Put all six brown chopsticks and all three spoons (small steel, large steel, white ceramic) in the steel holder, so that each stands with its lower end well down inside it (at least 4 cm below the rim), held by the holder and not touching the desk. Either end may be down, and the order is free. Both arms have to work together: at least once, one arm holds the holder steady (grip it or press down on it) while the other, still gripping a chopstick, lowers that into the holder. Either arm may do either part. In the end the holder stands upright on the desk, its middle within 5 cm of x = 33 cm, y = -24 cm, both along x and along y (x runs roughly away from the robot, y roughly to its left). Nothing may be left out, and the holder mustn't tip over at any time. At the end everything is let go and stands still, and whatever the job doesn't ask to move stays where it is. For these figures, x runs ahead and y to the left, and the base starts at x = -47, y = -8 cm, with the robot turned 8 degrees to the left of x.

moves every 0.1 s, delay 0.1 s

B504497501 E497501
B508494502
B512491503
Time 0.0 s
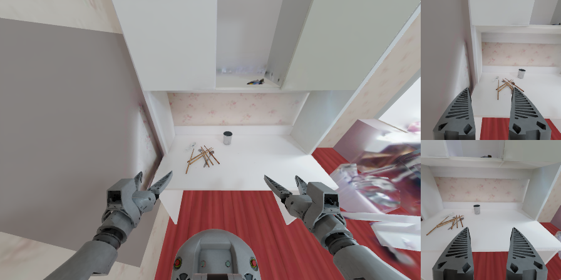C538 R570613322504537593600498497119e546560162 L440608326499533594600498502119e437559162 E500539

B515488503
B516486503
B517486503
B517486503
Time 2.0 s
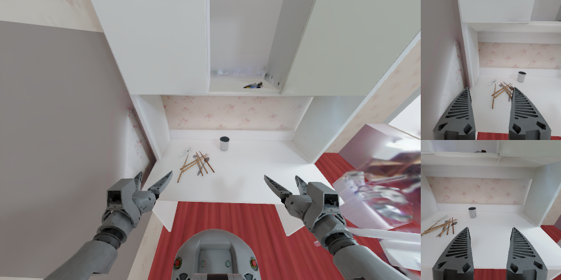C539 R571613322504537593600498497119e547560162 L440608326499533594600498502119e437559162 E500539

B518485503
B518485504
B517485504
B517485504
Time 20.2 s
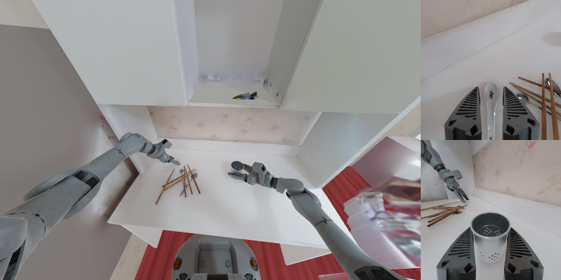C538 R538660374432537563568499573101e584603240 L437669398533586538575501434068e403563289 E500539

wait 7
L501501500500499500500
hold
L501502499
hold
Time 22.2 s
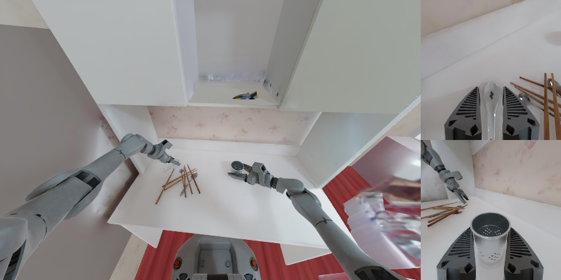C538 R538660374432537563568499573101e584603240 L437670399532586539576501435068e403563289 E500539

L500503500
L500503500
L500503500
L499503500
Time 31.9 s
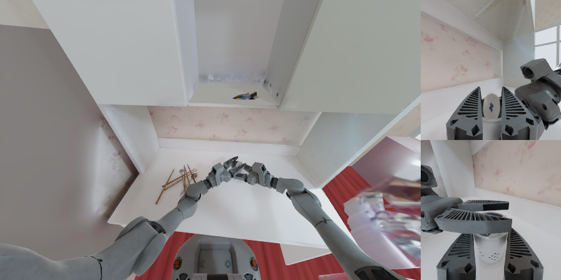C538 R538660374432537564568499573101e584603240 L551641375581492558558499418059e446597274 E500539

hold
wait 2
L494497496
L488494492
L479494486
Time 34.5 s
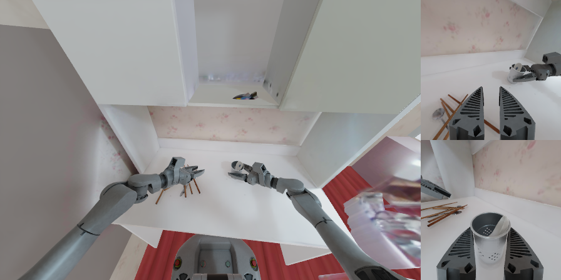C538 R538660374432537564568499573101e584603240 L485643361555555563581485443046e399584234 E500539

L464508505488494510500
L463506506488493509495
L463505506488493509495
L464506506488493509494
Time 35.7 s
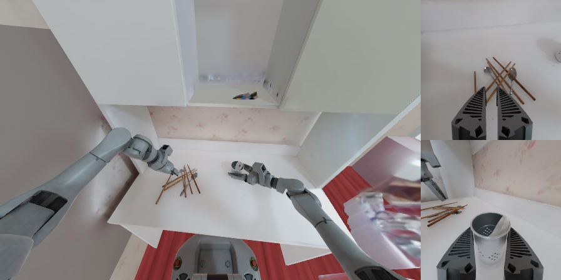C538 R538660374432537564568499573101e584603240 L446657362514595528596494472031e392563273 E500539

L481496511498497504500
L485500506496497503500
L487500504496498503500e500480516
L491497505e497480510
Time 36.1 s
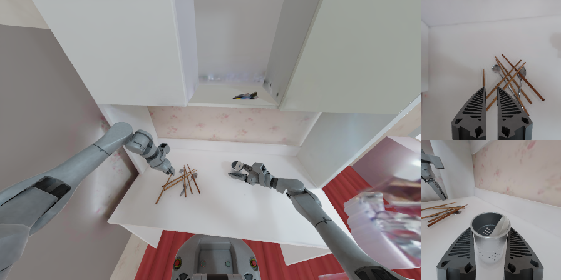C538 R538660374432537564568499573101e584603240 L440658362508597522597498475031e393558279 E500539

L489493510500497502500
L491497506499498502500
L492499505499498502500
L494500502e499484509
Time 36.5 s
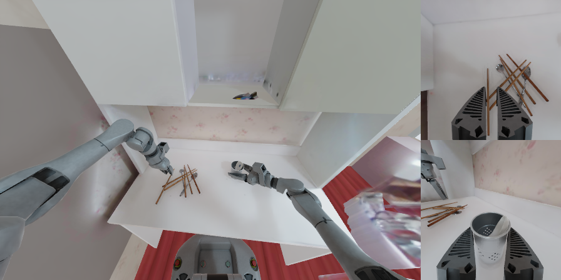C538 R538660374432537564568499573101e584603240 L436657364505598521597500478031e393553283 E500539

L494500502498499501500e499480510
L489493509499498502500
L493493509
L498498504
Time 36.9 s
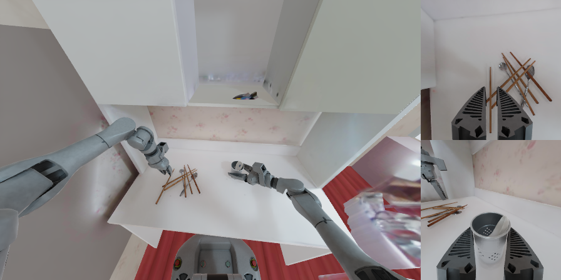C538 R538660374432537564568499573101e584603240 L434658364503598518598501479031e393548286 E500539

Le499493502
Le499493502
L497495506
L499496504
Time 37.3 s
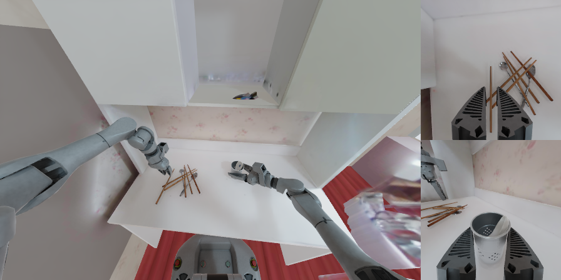C538 R538660374432537564568499573101e584603240 L434657365503598518598501479031e393547287 E500539

hold
hold
L500509501
L500516502
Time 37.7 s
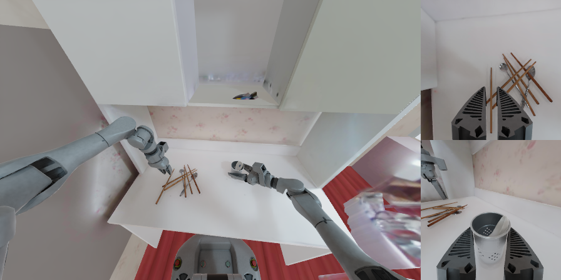C538 R538660374432537564568499573101e584603240 L434658365503598518598501479031e393547287 E500539

L499522503
L501524502e504499506
L501520501e503495507
L497508509
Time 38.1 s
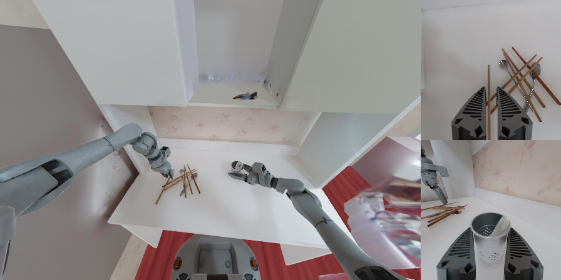C538 R538660374432537564568499573101e584603240 L435667363504599516598500478031e395549288 E500539

L495505508
L497507503
L498506502
L499506501e501494504
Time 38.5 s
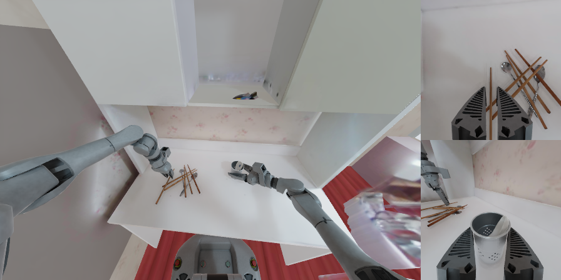C538 R538660374432537564568499573101e584603240 L434669365503598517598500479031e395548289 E500539

L498504501501500501495e500493504
L498496507502500500495
L500500500500500500500 B500500500
L500500500
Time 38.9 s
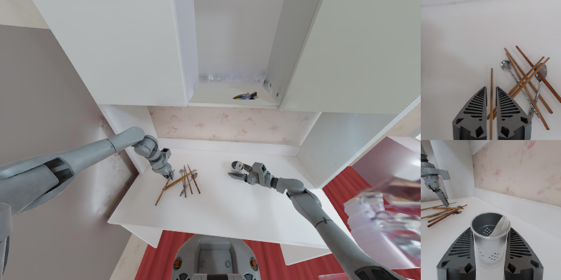C538 R538660374432537564568499573101e584603240 L435671365503599517598501479026e396548290 E500539

hold
hold
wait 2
L500500499500500500495
L500500500500500499495
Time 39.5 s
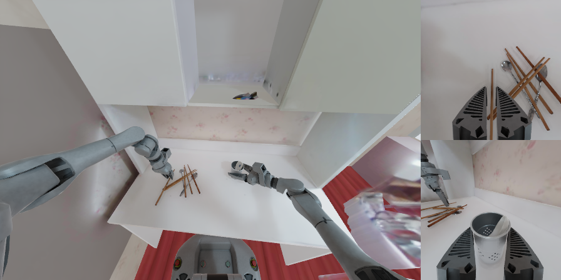C538 R538660374432537564568499573101e584603240 L435671365503599517598501479025e396548290 E500539

L500501500500500500492
L498501500501500500492
L498500500501500500492
L499500501500500500494
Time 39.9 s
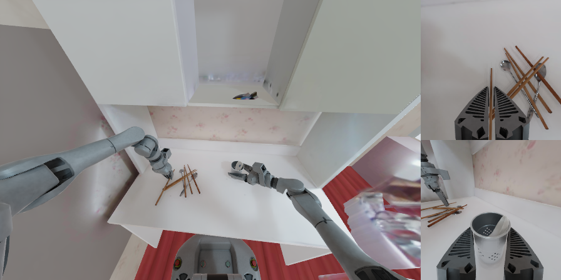C538 R538660374432537564568499573101e584603240 L435671364503599517598500478013e396548290 E500539

L499500502500500500495
L500500502500500500495
L500500500500500500495
L500500500500500500495
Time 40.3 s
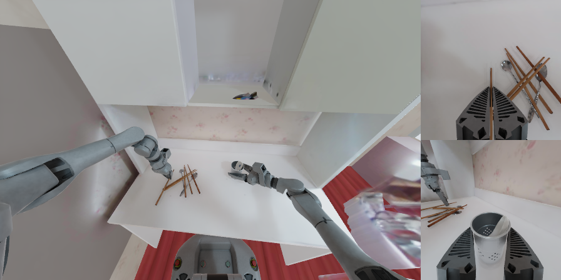C538 R538660374432537564568499573101e584603240 L435671365503599517598500479006e396548290 E500539

L500500500500500500495
L500500500500500500506
L500494500
L501488500
L504476500
L506468500
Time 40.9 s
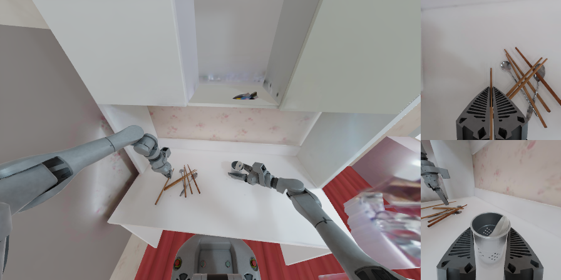C538 R538660374432537564568499573101e584603240 L435668364503599517598501479006e395546290 E500539

L507470502
L508476502e497480504
L505487501e498484504
L500490507
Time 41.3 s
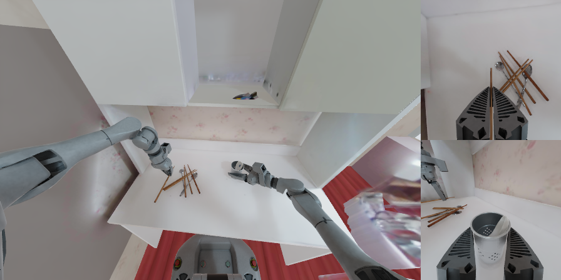C538 R538660374432537564568499573101e584603240 L437658364503599516598501478006e394541291 E500539

L501496503
L502499500
L502499500
L502499500
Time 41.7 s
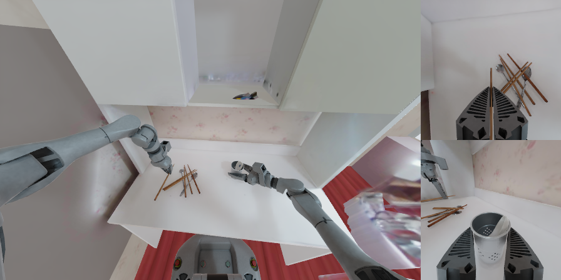C538 R538660374432537564568499573101e584603240 L437657365503599517598501478006e394540291 E500539

hold
hold
hold
L509495501502502499500
L518490502505503497500
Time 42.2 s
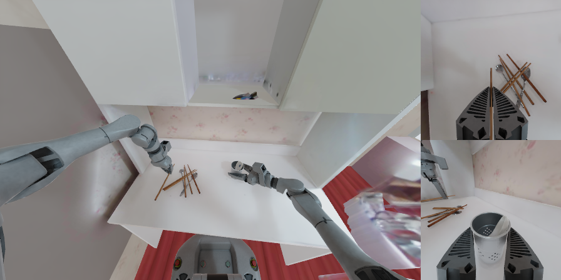C538 R538660374432537564568499573101e584603240 L438656365503598517598500478006e394540290 E500539

L525486502507504496500
L527486501507504496500
L528485503507505495500e493493492
L529484503508505495500e494493492
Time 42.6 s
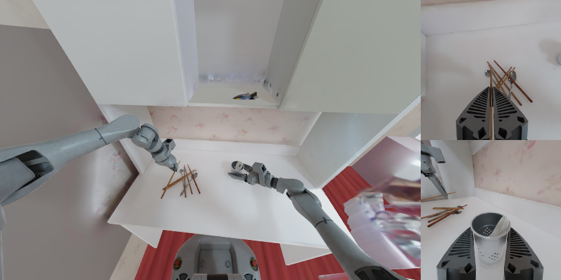C538 R538660374432537564568499573101e584603240 L450650365511596525596496473006e391539287 E500539

L528481505509505496500
L529482505508505496500
L529484504508505495500
L530483504508505495500
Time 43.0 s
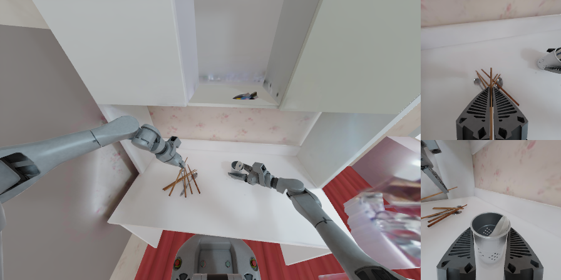C538 R538660374432537564568499573101e584603240 L462643367520592535593493465006e389537284 E500539

L530484503508505495500
L530483503508505495500
L530484503508505496500
L530483503508505496500e500511495
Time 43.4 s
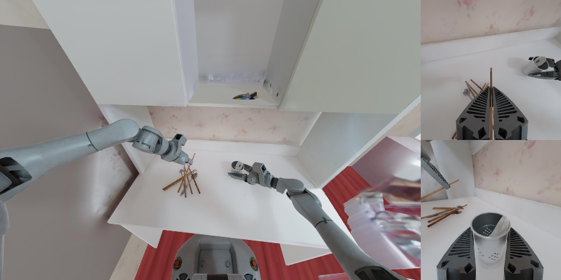C538 R538660374432537564568499573101e584603240 L475636368529586543590490458006e388537281 E500539

L532483503508505495500e500512495
L533489498507506495500
L533486500507506495500
L533482503508505495500
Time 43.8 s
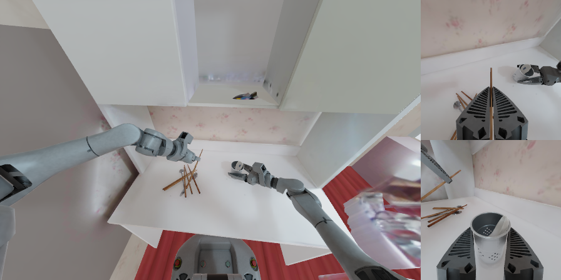C538 R538660374432537564568499573101e584603240 L487628369538578550586490451006e387540280 E500539

L533482503508505495500
L534482502508506494500
L533482503508506494500e504515500
L533482503508505495500e505517501
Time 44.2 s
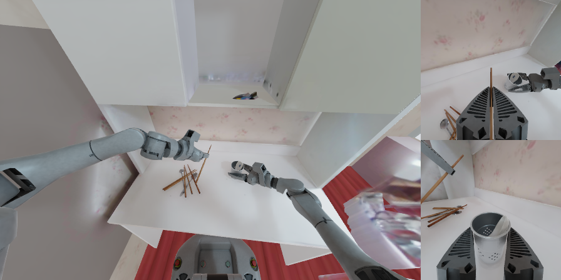C538 R538660374432537564568499573101e584603240 L500620370547569555582489443006e388543280 E500539

L534486499507505495500
L535484500507506495500
L534483501508506495500
L534482501508506494500
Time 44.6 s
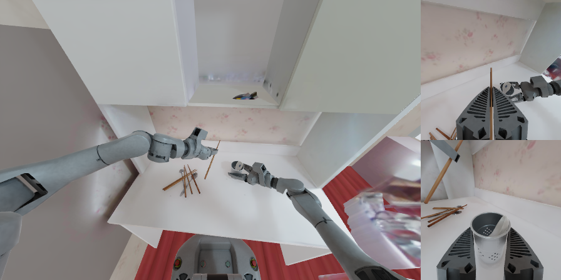C538 R538660374432537564568499573101e584603240 L513613371556559558577491437006e390548281 E500539

L534483501507505494500
L534483501508505495500
L534483501508506495500
L533483502507506495500
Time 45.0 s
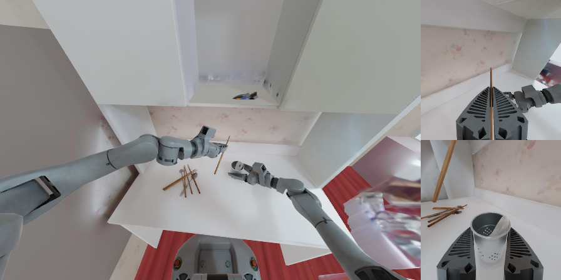C538 R538660374432537564568499573101e584603240 L526606371564548560571492430006e394553284 E500539

L533483503508505495500e514521505
L533482503508505494500e515522505
L535485501507505494500
L534486502508505495500
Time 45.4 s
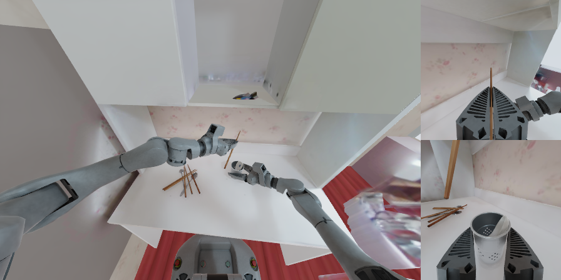C538 R538660374432537564568499573101e584603240 L539599372572536559565495424006e399560286 E500539

L536489502508505495500
L536492504508505494500
L527508504506504495500
L517523504503503497500
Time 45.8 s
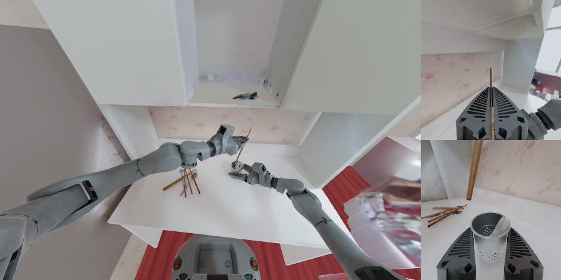C538 R538660374432537564568499573101e584603240 L552595373578524558560499420006e406566289 E500539

L508534502
L503535501e511521491
L501535499e509520489
L500536497
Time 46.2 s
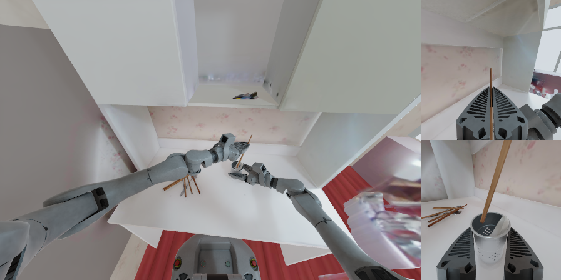C538 R538660374432537564568499573101e584603240 L555607374580522557558500419006e410573288 E500539

L500522497
L499518498
L499519498
L500517498
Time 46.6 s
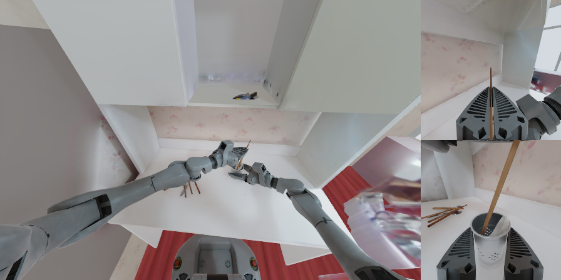C538 R538660374432537564568499573101e584603240 L554617374579522557558499419006e412577286 E500539

L500514498
L500514498
L500514497
L501508498
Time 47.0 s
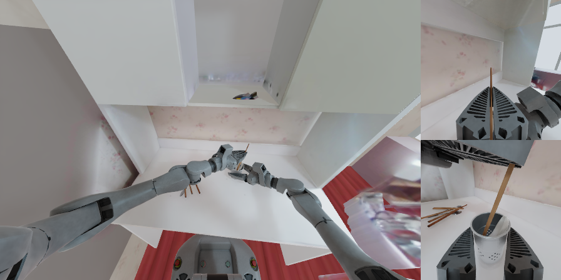C538 R538660374432537564568499573101e584603240 L554622374579522557558499419006e413578285 E500539

L501507498
L501508498
L500509498
L500508498
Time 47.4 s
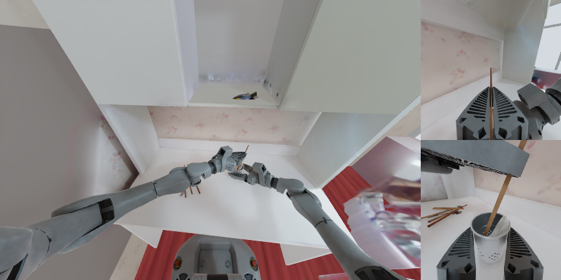C538 R538660374432537564568499573101e584603240 L554624373579522557558499419006e414579285 E500539

L501508498
L501508498
L501506498
L501504498501500501518e502505496
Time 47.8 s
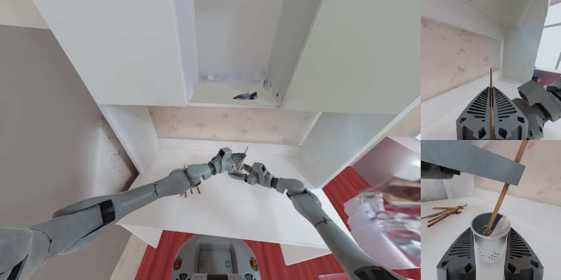C538 R538660374432537564568499573101e584603240 L553626373579522557558499419006e414580284 E500539

L502502498501500501518
L501503498500500501511
L501502498
hold
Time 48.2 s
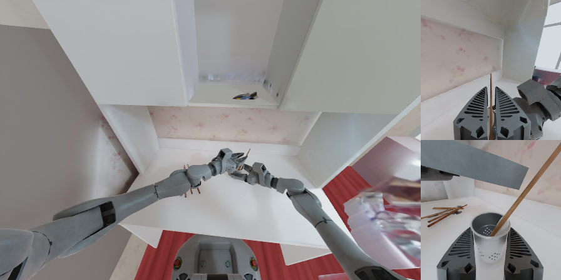C538 R538660374432537564568499573101e584603240 L554627373579522557559499419022e414581283 E500539

hold
hold
hold
hold
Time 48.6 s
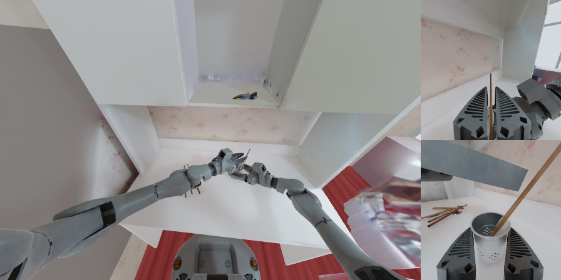C538 R538660374432537564568499573101e584603240 L554627373579522557558500419022e414581283 E500539

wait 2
L494500496
L489500492
L479502487
L473501484
L469502482
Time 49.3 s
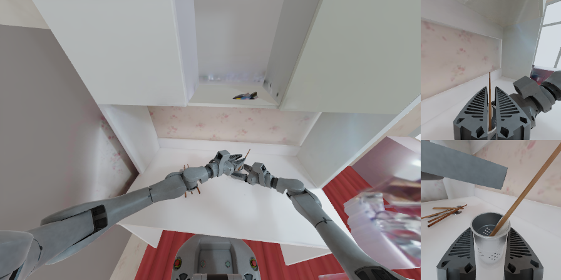C538 R538660374432537564568499573101e584603240 L549627368579522557558501419022e410579280 E500539

L468502481
L467504482498500501500
L466505484497500502500
L465506489496500504500e478482483
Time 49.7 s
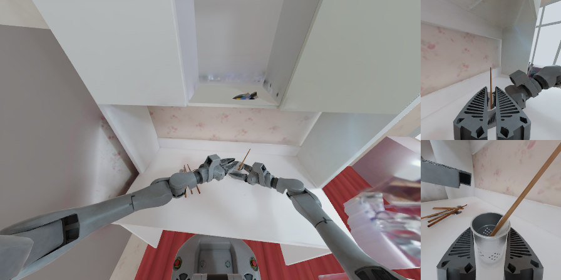C538 R538660374432537564568499573101e584603240 L535627361579524557558501419022e399573273 E500539

L465507491496500505500e479480485
L465513493494500507500
L464514498493500508500
L464511505493500510500
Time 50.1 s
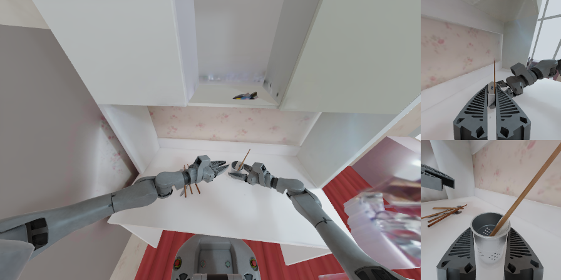C538 R538660374432537564568499573101e584603240 L523630359577533555558501419022e392566269 E500539

L465511507492500511500
L466510509492499511500
L466509509493499510500
L466509509493500510500
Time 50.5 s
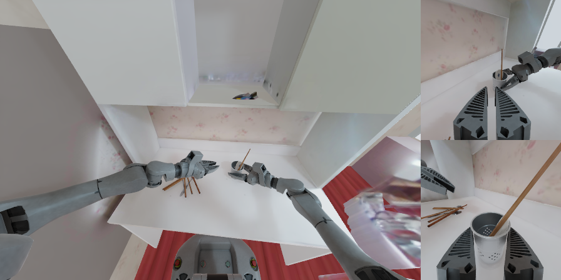C538 R538660374432537564568499573101e584603240 L510635362570549551558501419022e388556270 E500539

L466509510492500511500
L465509511492500511496e499492504
L465508511493499510500e500496505
L468513506492499510500
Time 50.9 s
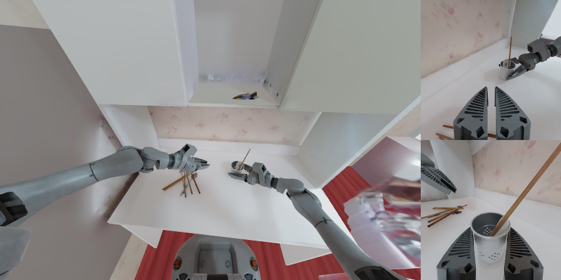C538 R538660374432537564568499573101e584603240 L496638366562564545558501419019e387550272 E500539

L468512507492500510500
L467508511492500510500
L466508512493500511500
L468507512494500511500
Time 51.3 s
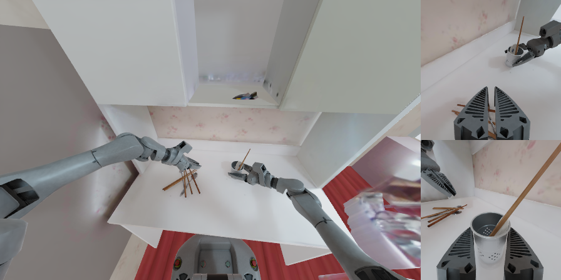C538 R538660374432537564568499573101e584603240 L483644368551578537558501418018e388548277 E500539

L469507511493499510500
L472508511493499509500
L475510512494500508500
L486513512496500506500
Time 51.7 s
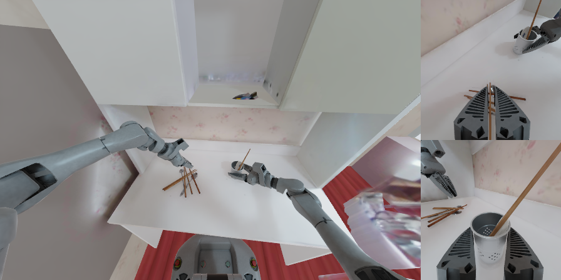C538 R538660374432537564568499573101e584603240 L469650372538589527558501418018e392546285 E500539

L495514511498500504500
L500510505
L503509504
L504510504
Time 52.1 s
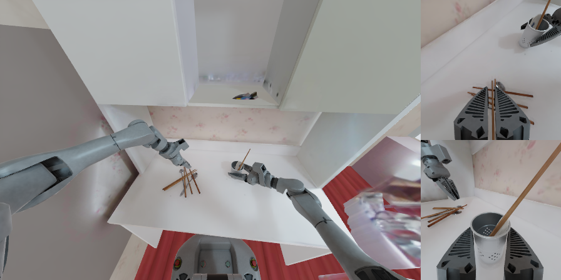C538 R538660374432537564568499573101e584603240 L467654374534590526558501418018e395547290 E500539

L505510503
L503506501
L502506501
L502507502
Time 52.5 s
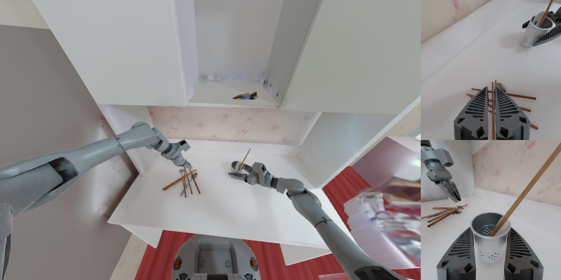C538 R538660374432537564568499573101e584603240 L469656375534590526558501418018e397548291 E500539

L502507501
L502506501
L502506501
L502507502
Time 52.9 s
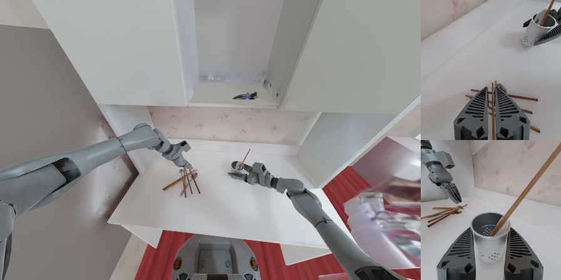C538 R538660374432537564568499573101e584603240 L469658376534590526558501418018e398549292 E500539

L501505501
L500502500
hold
hold
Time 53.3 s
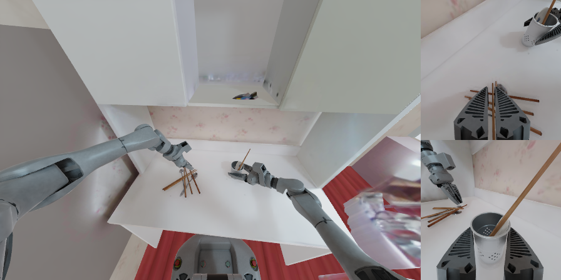C538 R538660374432537564568499573101e584603240 L470660376534590526558501418018e398550292 E500539

L501504501
L501506502
L502507502
L501504501
L502504500
